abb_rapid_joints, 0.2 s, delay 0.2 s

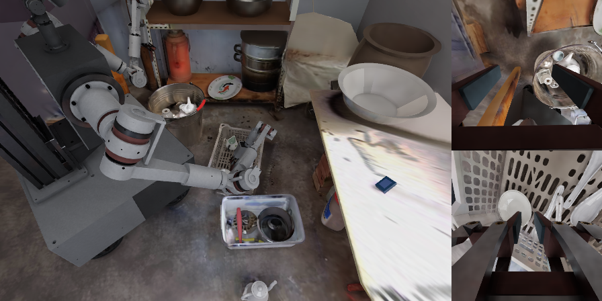R joints 142 -68 -140 -52 64 98 -40, 450 -283 94, -29 17 -94, 81 -47 -34, 22. L joints -127 -108 87 -119 39 153 -14, 406 403 444, -3 2 -100, 66 -75 -4, 78. Camera -87 -827 1166, 42 48 -77, 75 -66 0
T_ROB_R: MoveAbsJ [142.3,-68.4,-140.1,-52.1,63.8,98.0,-40.0], vmax, fine, tool0;
T_ROB_R: g_MoveTo 21.7;
T_ROB_L: MoveAbsJ [-127.0,-107.9,87.1,-118.5,39.2,153.0,-14.4], vmax, fine, tool0;
T_ROB_L: g_MoveTo 78.2;

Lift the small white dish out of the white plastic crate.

T_ROB_R: MoveAbsJ [142.1,-68.1,-140.2,-52.0,63.8,97.9,-40.3], vmax, fine, tool0;
T_ROB_R: g_MoveTo 21.2;
T_ROB_L: MoveAbsJ [-127.1,-108.0,87.2,-118.0,38.8,152.8,-14.1], vmax, fine, tool0;
